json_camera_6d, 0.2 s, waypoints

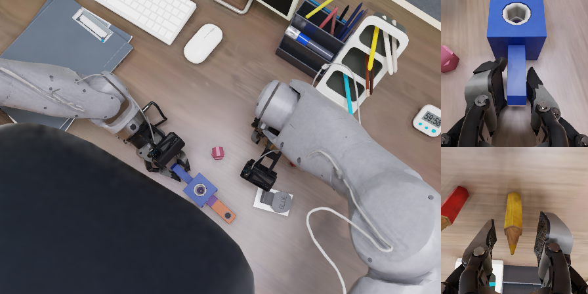R 116 -18 926, 0 18 98, -87 -48 9, 45. L -92 60 946, 66 66 36, -67 73 -13, 19. Camera 967, 0 -18 -98
{"right": {"position": [0.116, -0.018, 0.926], "rotation": [-0.493, 0.856, -0.158, -0.870, -0.484, 0.094], "gripper": 0.045}, "left": {"position": [-0.092, 0.060, 0.946], "rotation": [0.351, 0.159, -0.923, -0.669, 0.732, -0.129], "gripper": 0.019}}

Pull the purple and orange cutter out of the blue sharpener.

{"right": {"position": [0.116, -0.025, 0.886], "rotation": [-0.493, 0.856, -0.158, -0.870, -0.484, 0.094], "gripper": 0.046}, "left": {"position": [-0.092, 0.061, 0.946], "rotation": [0.342, 0.160, -0.926, -0.671, 0.731, -0.122], "gripper": 0.000}}
